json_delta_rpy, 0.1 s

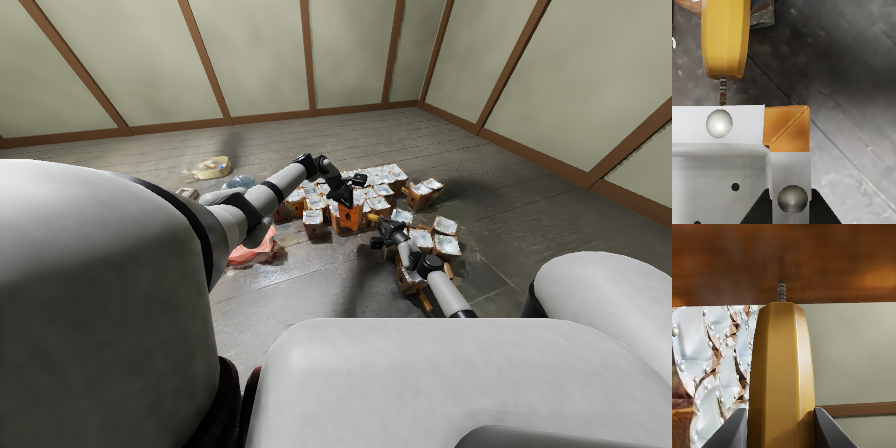R 575 -110 247, 87 48 -6, 12 -8 99, 22. L 594 7 310, -16 -50 -85, -92 39 -6, 11. Base. Camera 66 59 767, 69 0 -72, 0 -100 0

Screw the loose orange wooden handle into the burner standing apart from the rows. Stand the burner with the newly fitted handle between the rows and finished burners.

{"right": {"position": {"x": -0.5, "y": 4.2, "z": -1.2}, "rotation": {"roll": 0.1, "pitch": 0.1, "yaw": 0.3}, "grip": 0.00}, "left": {"grip": 0.00}}
